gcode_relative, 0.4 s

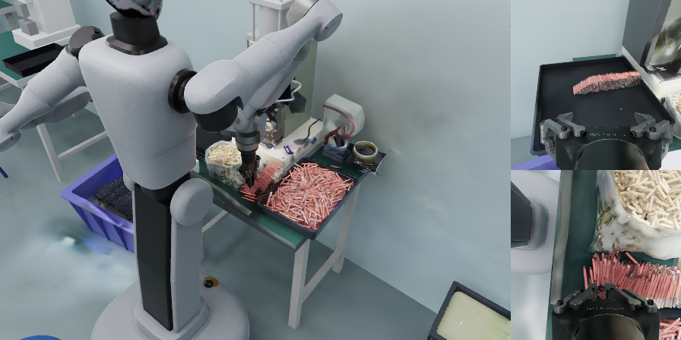R 259 -119 51, 9 1 -100, 99 12 10, 12. L 294 338 172, 77 -23 -59, -25 -97 4, 102. Camera -570 -798 1000, 60 48 -64, 62 -78 0

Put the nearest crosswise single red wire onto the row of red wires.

T1 G91 G1 X-12.0 Y0.0 Z-13.5 A-0.5 B3.1 C3.4 S11.1
